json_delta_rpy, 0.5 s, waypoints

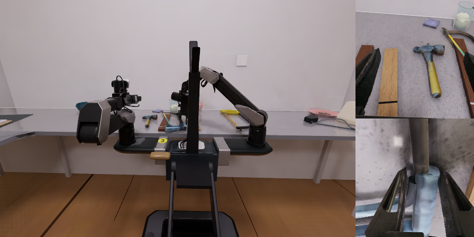R 251 39 20, 7 6 -100, 8 -100 -6, 30. L 129 334 209, 100 0 -9, 0 -100 5, 88. Camera -787 40 389, 95 3 -31, 4 -100 0

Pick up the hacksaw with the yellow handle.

{"right": {"position": {"x": -3.4, "y": 1.2, "z": -4.7}, "rotation": {"roll": 0.1, "pitch": 0.4, "yaw": 0.5}, "grip": 0.55}}
